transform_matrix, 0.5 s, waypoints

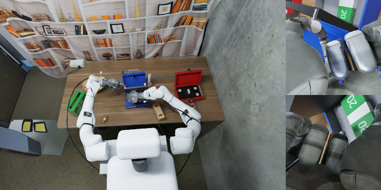R 520 24 89, 72 3 -69, 4 -100 1, 66, tips -63 -122 238, -62 -200 236, -27 -142 136, -6 -143 132, 16 -145 129. L 587 95 171, -41 -89 -20, 42 1 -91, 15, tips -46 157 224, -45 182 225, -21 153 127, 0 156 123, 20 157 118. Camera -143 -14 1345, 47 -3 -88, -8 -100 -1
right matrix: 0.693 0.041 0.719 0.520 0.032 -0.999 0.026 0.024 0.720 0.005 -0.694 0.089; gripper: 0.066; thumb: -0.063 -0.122 0.238; index: -0.062 -0.200 0.236; middle: -0.027 -0.142 0.136; ring: -0.006 -0.143 0.132; little: 0.016 -0.145 0.129
left matrix: -0.809 0.420 -0.411 0.587 0.459 0.014 -0.889 0.095 -0.367 -0.908 -0.204 0.171; gripper: 0.015; thumb: -0.046 0.157 0.224; index: -0.045 0.182 0.225; middle: -0.021 0.153 0.127; ring: 0.000 0.156 0.123; little: 0.020 0.157 0.118

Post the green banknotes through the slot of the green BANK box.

right matrix: 0.692 0.031 0.721 0.528 0.022 -1.000 0.022 0.032 0.722 0.001 -0.692 0.065; gripper: 0.068; index: -0.062 -0.199 0.236; middle: -0.027 -0.142 0.137
left matrix: -0.811 0.419 -0.408 0.587 0.457 0.017 -0.889 0.095 -0.366 -0.908 -0.206 0.171; gripper: 0.000; thumb: -0.046 0.156 0.224; index: -0.045 0.181 0.225
